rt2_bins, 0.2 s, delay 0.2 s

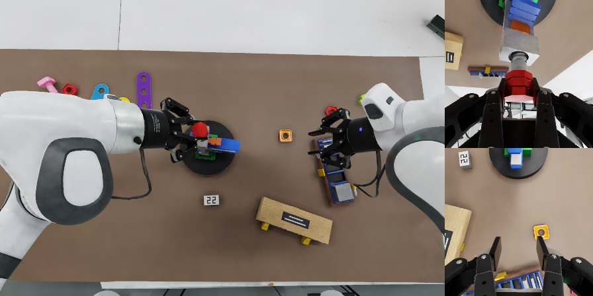R 562 -241 202, 1 44 -90, 99 -9 -4, 49. L 580 51 255, 15 -65 -75, 97 23 0, 37. Camera 459 9 765, 16 -2 -99, 0 -100 2

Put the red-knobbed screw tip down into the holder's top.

0 128 128 128 128 128 128 114 128 128 128 128 128 128 254
